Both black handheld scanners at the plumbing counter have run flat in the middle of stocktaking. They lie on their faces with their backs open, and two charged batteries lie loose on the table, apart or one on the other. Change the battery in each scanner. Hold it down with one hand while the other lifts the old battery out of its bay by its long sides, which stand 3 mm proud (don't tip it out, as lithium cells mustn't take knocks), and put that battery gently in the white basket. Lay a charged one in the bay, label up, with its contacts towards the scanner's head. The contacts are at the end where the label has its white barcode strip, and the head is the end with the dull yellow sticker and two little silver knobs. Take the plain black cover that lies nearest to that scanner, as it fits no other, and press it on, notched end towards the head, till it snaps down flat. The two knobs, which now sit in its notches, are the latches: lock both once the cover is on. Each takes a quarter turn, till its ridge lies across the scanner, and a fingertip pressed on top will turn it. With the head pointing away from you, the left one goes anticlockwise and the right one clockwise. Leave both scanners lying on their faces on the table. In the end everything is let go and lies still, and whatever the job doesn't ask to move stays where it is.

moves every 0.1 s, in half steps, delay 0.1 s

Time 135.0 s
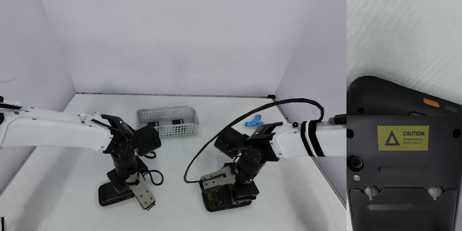C541 R547642318491600498484500599060 L468640323500600503424501435000

L504430499503504492500
L504428499500504494500
L504426499499504496500
L504432499500504494500
L500438494499502496500
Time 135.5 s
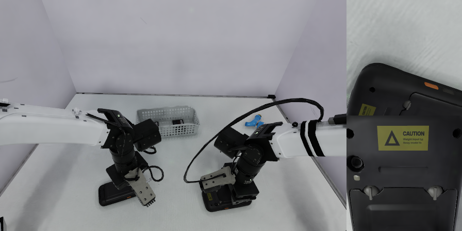C541 R547642318491600498484500599060 L468635323500600503424502435000

L496442493
L500438494499502496500
L502436496499502496500
L503438497500502494500
L502448496500502494500
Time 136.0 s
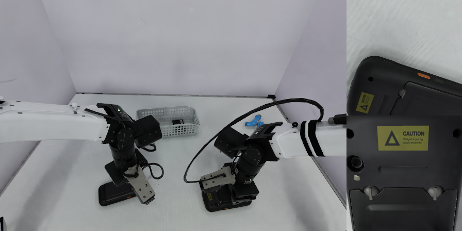C541 R547642318491600498484500599060 L468632323497600502424499435000

L500456494500502494500
L502458496499502493500
L503458497501502492500
L504458499501502492500
L507462496501502492500
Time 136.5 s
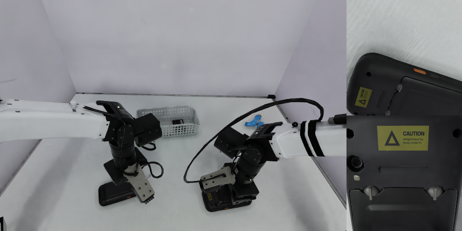C541 R547642318491600498484500599060 L467630323496600501424498435000

L505472496501502492500
L503486495
L500500494
L502508496
L500508497
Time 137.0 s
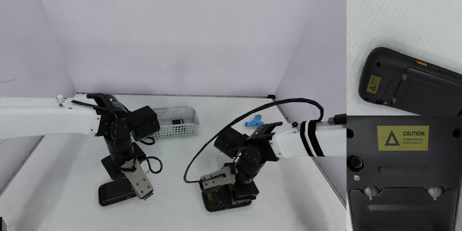C541 R547642318491600498484500599060 L468625322501600503423502436000

L502508499
L500508500
L500508500
L498508501
L498508501
L500508500
L500508500
R500500500500500500514 L484504500500500503540
R500498500500500500510 L467498502500500503540
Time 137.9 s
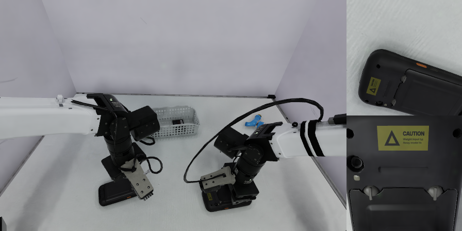C541 R547642318492600498484501599060 L468625322501600502423502436006

R500492500500500500507 L440488504500500503540
R498484501 L421474510500500500540
R500482500 L428462512505500496540
R496466501501500502500 L424454507505502496533
R492448499501502502500 L419458501503504497514
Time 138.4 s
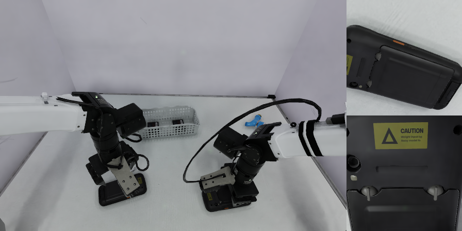C541 R547642318493600498485501599069 L458624324500600501424500435084

R490446501 L428470499500502500507
R477444498505512503500 L438476498
R470446489506520500500 L452478497
R460440482506530498500 L465486493
R457440484507534499500 L475488493
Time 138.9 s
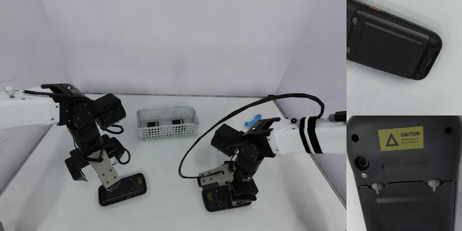C541 R546638317497600497493503600069 L448620325501600502424502435094

R465448488504534499500 L485490492
R475458490503530497500 L488492492
R482464492502526499500 L489492494
R482468492502522499500 L490492495
R482468492503518500500 L495494497
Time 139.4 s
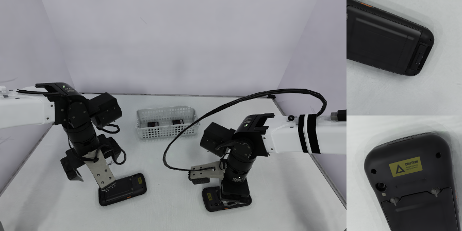C541 R540632314500600498512502599069 L446619324500600502423501436094

R480468496503514500500 L496498498
R480468496504512502500
R480468496504512502500
R485472495504508502500
R487474498503536503500
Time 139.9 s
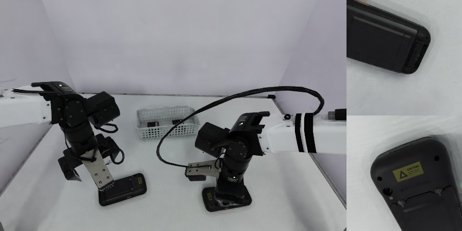C541 R537630313502600498522502597069 L445618324500600502423501436094

R490478501504566505500
R491478502504592505500
R490478504505604506500
R490478504505612506500
R488478505505614506500
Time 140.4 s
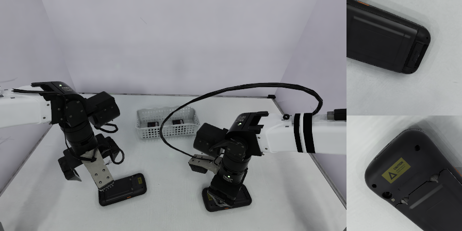C541 R537630312503600497561500579069 L445618324500600502423501436094

R488478505505584506500
R488478505505552506500
R488478505505524506500
R488478505505510506500
R488478505505502506500
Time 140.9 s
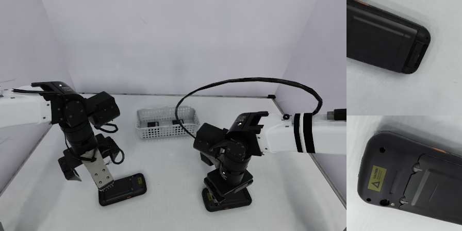C541 R537630313503600497589499546069 L445618324500600502423501436094

R490480504505498506500
R494484502504496505500
R498488501503496503500
R500488503
R498488501
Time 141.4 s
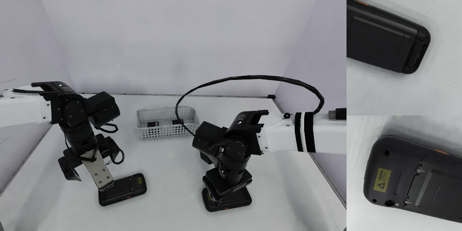C541 R536629313502600498590499545069 L445618324500600502423501436094

R498490501
R498494501
hold
hold
hold
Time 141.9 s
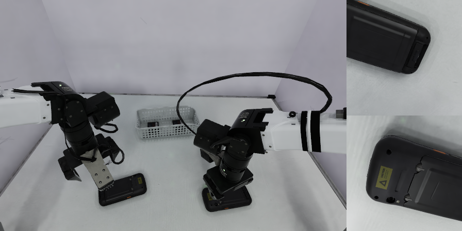C541 R536627313501600499589500545069 L445618324500600502423501436094

hold
hold
R509512508501500502460
R520522514503500503460
R531534523504500505460
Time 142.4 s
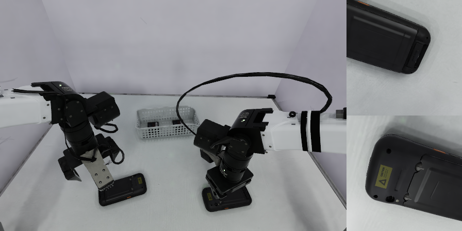C541 R536627313501600499589500546042 L445618324500600502423501436094

R541542528504502505470
R541544536507502508476
R534544536508500509495
R522534526508498509500
R514532519505498506500
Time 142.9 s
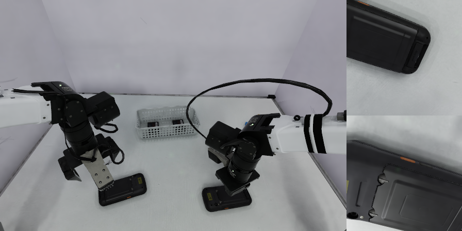C541 R544634317500600500589500546000 L445618324500600502423501436094

R510532515503498503500
R512530511
R514532504497502497500
R514536498495502494500
R513534497495502494500
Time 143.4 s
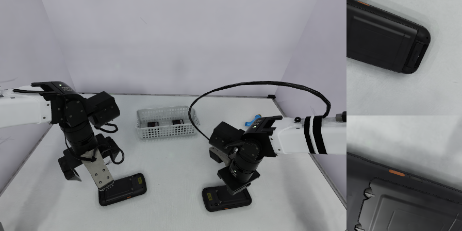C541 R544636319497600502588501547000 L445618324500600502423501436094

R515540495493502492500
R515542495492502491500
R515540495493504492500
R516542494491504492500
R516540494491504492500
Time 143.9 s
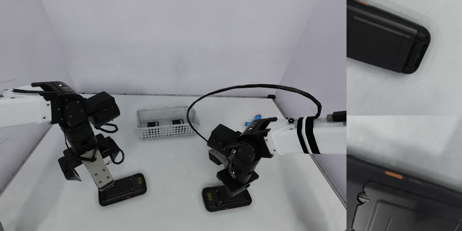C541 R545638319500600500588500547000 L445618324500600502423501436094

R516536494492504494500
R513534494493502495500
R512526495496502495500
R512526495495502497500
R512526495495504497500
R513526494495504497500
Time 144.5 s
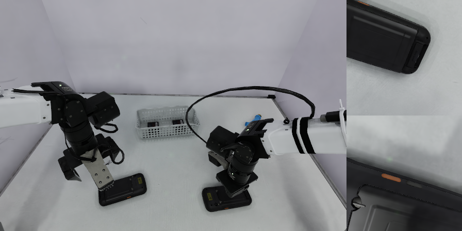C541 R545640319501600499588499547000 L445618324500600502423501436094

R512524495496504495500
R509516495
R509516495
R509516495
R509516495
R509516495
R509514495
R509516495
R509516495
R509516495
R509516495
R507500496
R506484498
R500466494
R493448492499502498500
R470446487501502504500
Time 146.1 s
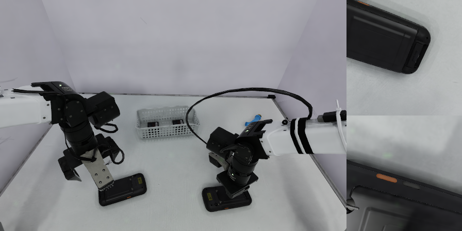C541 R546640318503600497588499547000 L445618324500600502423501436094

R453452483505502509500
R452462478505502509500
R453468480506502510500
R457472487506506510500
R458476491506506510500
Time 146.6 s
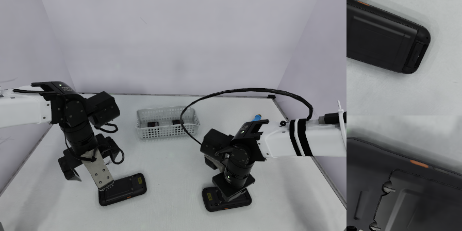C541 R542638315503600497588499548000 L445618324500600502423501436094

R458476494508504512500
R459478499508504512500
R466484503506504510500
R471490506506504510500
R477496507505502509500
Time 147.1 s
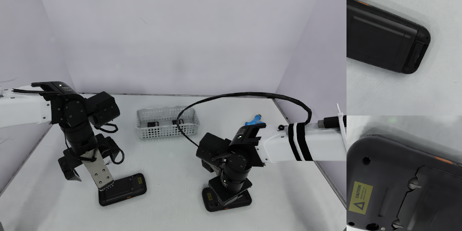C541 R538638312501600499588500547000 L445618324500600502423501436094

R478500506504502507500
R484500503
R489498499
R492496497
R492494497
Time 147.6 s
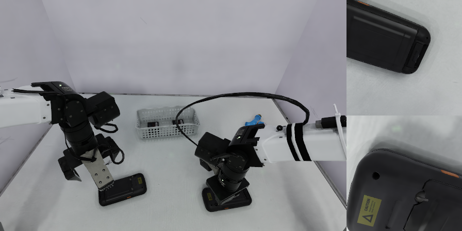C541 R537639314499600500588501547000 L445618324500600502423501436094

R492494497
R493494495
R495496497
R494496500
R496496501
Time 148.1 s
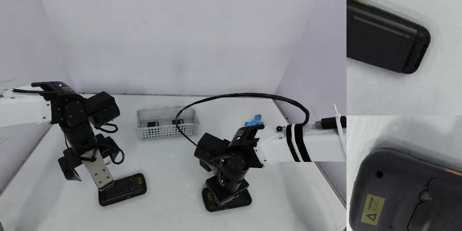C541 R536639313499600501589501546000 L445618324500600502423501436094

R496496501
R496496501
R496496501
R496496501
R496496501
R496496501
R497496500
R497496503
R500502500500500500500
R503510500497500497500
R503510500
R504514499498500494500
R506520498496500493500
R506522498496500493500
R507524496495500491500
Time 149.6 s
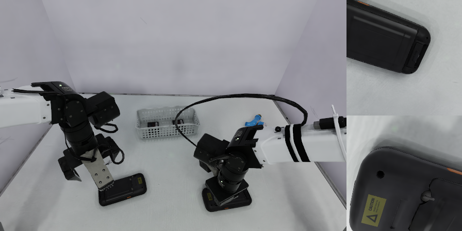C541 R536639313499600500589501546000 L445618324500600502423501436094

R507524496495500491500
R506522498496500493500
R504516499498500494500
R506516498498500494500
R506516498498500494500
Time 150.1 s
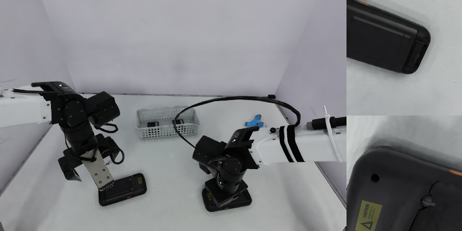C541 R536641313501600498589500546000 L445618324500600502423501436094

R506516498498500494500
R506516498498500494500
R506516498
R506514498
R506516498
R506514498
R506514498
R506514498
R506514498
R506516498
R506514498499452496500
R506514498499406496500
R506514498499364496500
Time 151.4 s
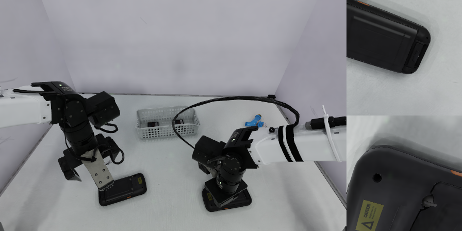C541 R536641312502600498585500552000 L445618324500600502423501436094

R506514500499342496500
R506514500497330497500
R504514502499324498500
R504514502499322498500
R504514502499320498500
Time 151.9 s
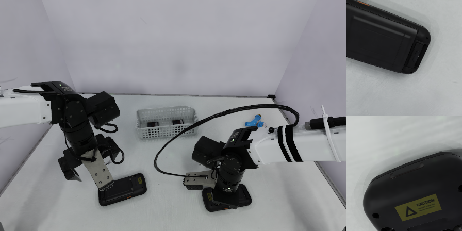C541 R537641312502600498513502599000 L445618324500600502423501436094

R504514502499320498500
R503516503499318498500
R503516503500364500500
R503514503500410500500
R501502504504450502500
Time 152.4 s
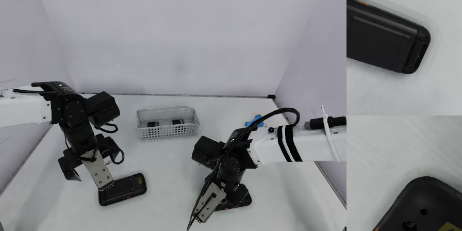C541 R538641312502600498428502570000 L445618324500600502423501436094

R500490506507474505500
R495474510509484511500
R495456510512490514500
R497452524509492511500
R502454536507494508500
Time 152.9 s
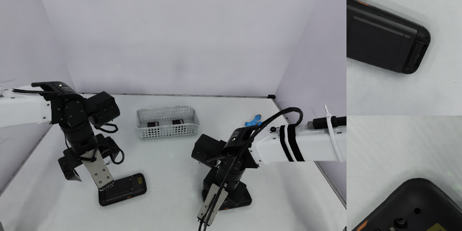C541 R536639313498600502419497559000 L445618324500600502423501436094

R503466537
R509480537500498497500
R514496528496498493500
R518506521494496490500
R520508517494496490500
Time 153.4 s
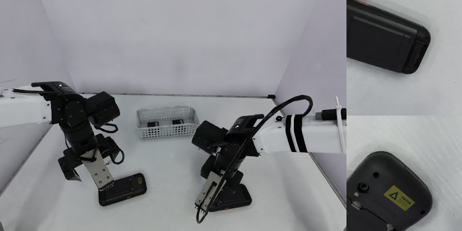C541 R533635320493600505419491558000 L445618324500600502423501436094

R519502513495496491500
R517502507498498494500
R515508503498498494500
R516514500
R518516500498498494500
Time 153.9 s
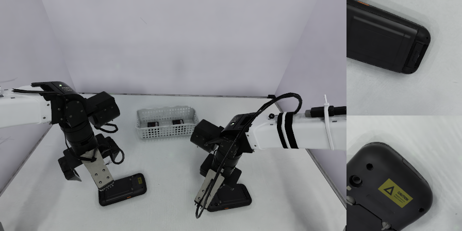C541 R533636322495600504418494557000 L445618324500600502423501436094

R518512500498498494500
R518508500
R518508500
R518508500
R518508500
R517508498
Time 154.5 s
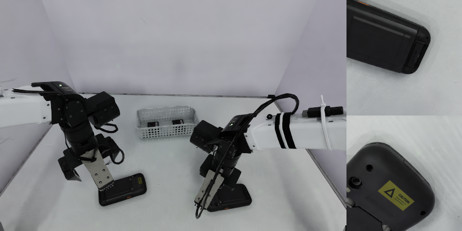C541 R534637322496600503418495557000 L445618324500600502423501436094

R513506497
R509504495
R505502496
R503500497
hold
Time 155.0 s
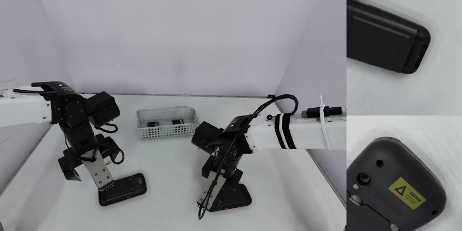C541 R536638322498600503417497556000 L445618324500600502423501436094

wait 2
R502506499499500498500
R503512497497500497500
R503512497
R505516496496500495500
R505516496496500495500
R505516496496500495500
R505518496496500495500
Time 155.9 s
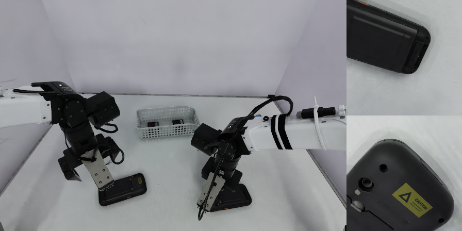C541 R536640322500600501417499556000 L445618324500600502423501436094

R505518496496500495500
R503514497
R503514497
R503514497
R503514497
R503514497
R505514496
R505514496
R505514496
R505514496
R505514496496500495500
R505514496496500495500
R505514496
R505514496
R505514496
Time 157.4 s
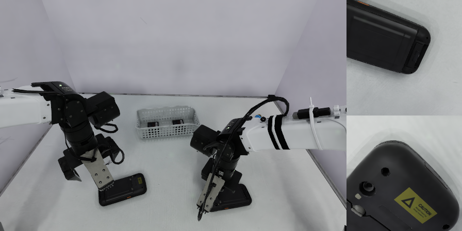C541 R536641321501600500417500556000 L445618324500600502423501436094

R505514496496548495500
R505514496496596495500
R505514496497636497500
R505514496497660497500
R503514495496670498500
R503514495496676498500
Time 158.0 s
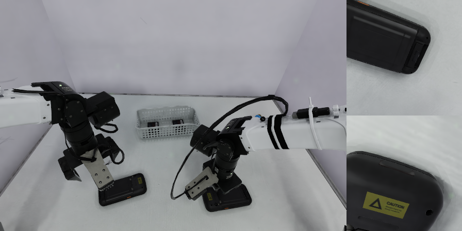C541 R536641322502600500460500592000 L445618324500600502423501436094

R502514493496678498500
R502514493496680498500
R502514493496682498500
R501514492497682500500
R499514493497634500500
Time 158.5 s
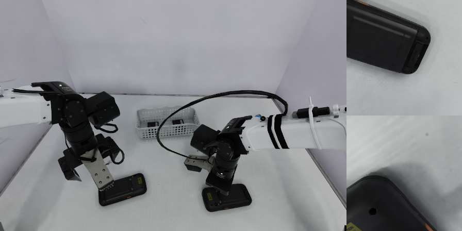C541 R536641322503600500557499582000 L445618324500600502423501436094

R499514493497588500500
R496500495498548504500
R493486498501526507500
R489466499505516512500
R484448503509510516500
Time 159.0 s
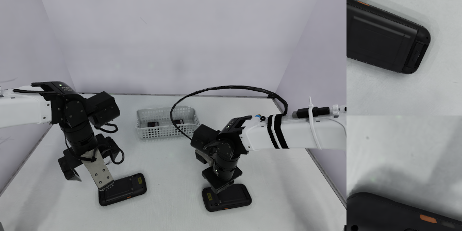C541 R536641322503600499587498550000 L445618324500600502423501436094

R489428499506508513500
R493408498504506507500
R495404497500504503500
R493408498498504501500
R495428494
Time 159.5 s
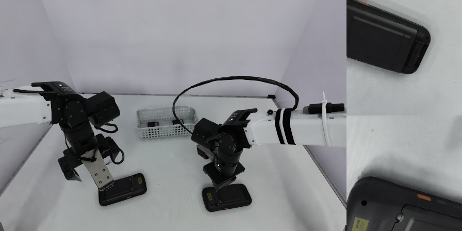C541 R536634322503600499588498548000 L445618324500600502423501436094

R499448493
R499460493501504504500
R492462499504504507500
R486462502506504510500
R484462503506504510500
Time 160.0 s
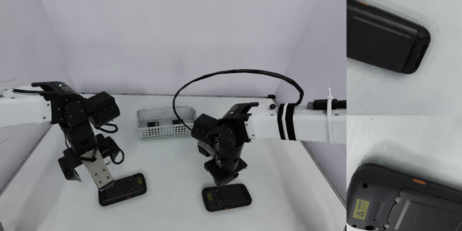C541 R537631321506600496588497548000 L445618324500600502423501436094

R485464505506504510500
R488470505505502509500
R494484502502502506500
hold
R502506499
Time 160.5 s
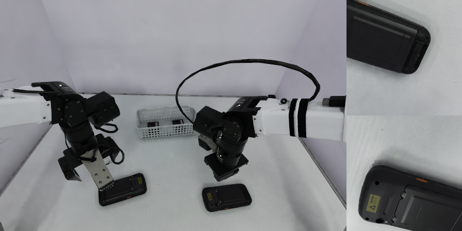C541 R535625322501600500589500546000 L445618324500600502423501436094

R502508499
R502508499
R502508499
R502506499
R502506499
R502506499
R502506499
R502506499
R516502500499498498540
R530498501499498498540
R557488501500498500540
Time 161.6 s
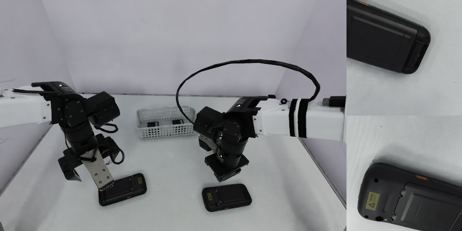C541 R536626322502600498589499546024 L445618324500600502423501436094

R573472505503498500540
R570464508505498503540
R561464506505494503533
R555476500502492499514
R554484495499492496507
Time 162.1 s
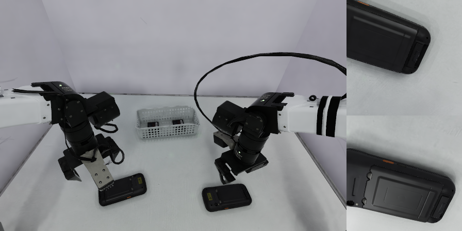C541 R547622323499600499590501543090 L445618324500600502423501436094

R547486496497494497500
R540486494499494498500
R533488495499494498500
R529490494499494498500
R526490493500494497500
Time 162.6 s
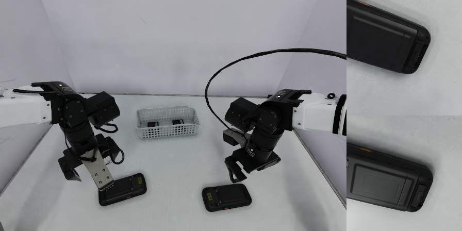C541 R553620323500600499590501544093 L445618324500600502423501436094

R527490495500494497500
R527488495
R524490495
R519492494
R513496494
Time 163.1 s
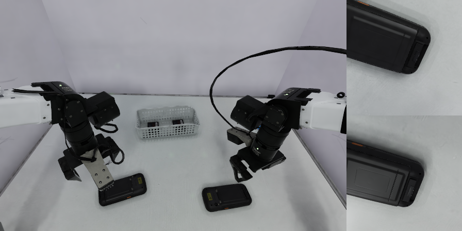C541 R556619323500600499589501545093 L445618324500600502423501436094

R512496495
R512496495
R512496495
R510496496
R507498499
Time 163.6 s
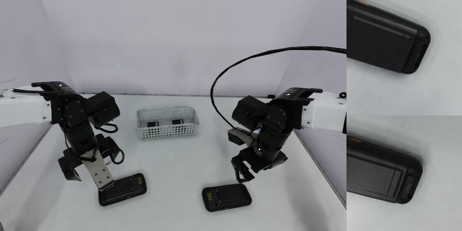C541 R557619322500600499589500546093 L445618324500600502423501436094

R504500499
hold
hold
hold
hold
